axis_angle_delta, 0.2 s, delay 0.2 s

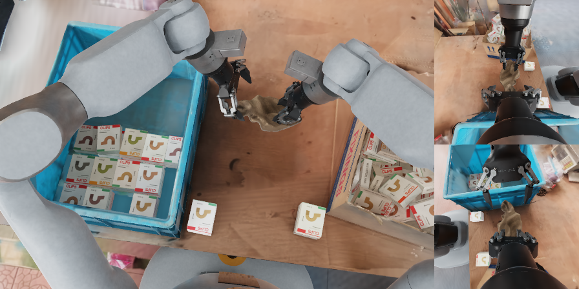R 499 -68 290, 7 33 -94, 98 -21 0, 37. L 508 6 329, -3 -47 -88, -100 8 0, 102. Camera 82 34 1177, 34 4 -94, 11 -99 0

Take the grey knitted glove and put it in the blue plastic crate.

right rotation: 0.18 -0.21 -0.96 0.1; gripper: 0.0
left position: 0.1 -1.8 -2.1; rotation: -0.11 0.87 -0.48 0.2
